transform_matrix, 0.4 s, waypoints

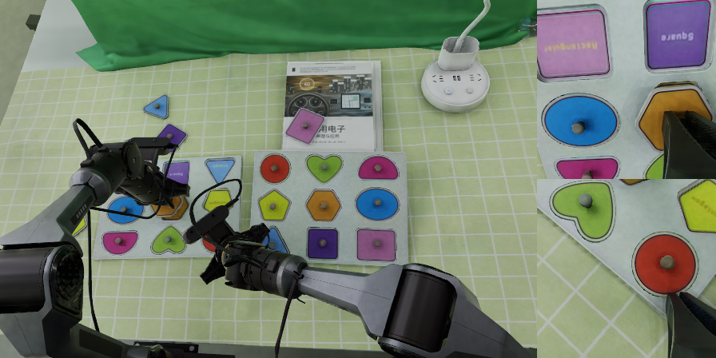R 222 180 19, 34 32 -88, 68 -73 0, 4. L 314 323 39, 10 0 -100, -3 -100 -1, 12. Camera 1 -5 837, 41 13 -90, 6 -99 -12
right matrix: 0.650 0.680 0.340 0.222 0.599 -0.733 0.321 0.180 0.468 -0.004 -0.884 0.019; gripper: 0.004
left matrix: 0.995 -0.033 0.098 0.314 -0.034 -0.999 0.004 0.323 0.098 -0.008 -0.995 0.039; gripper: 0.012

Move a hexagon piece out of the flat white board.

right matrix: 0.655 0.677 0.334 0.220 0.606 -0.736 0.302 0.178 0.451 0.004 -0.893 0.015
left matrix: 0.948 0.314 0.060 0.344 0.313 -0.949 0.025 0.433 0.065 -0.005 -0.998 0.052; gripper: 0.007
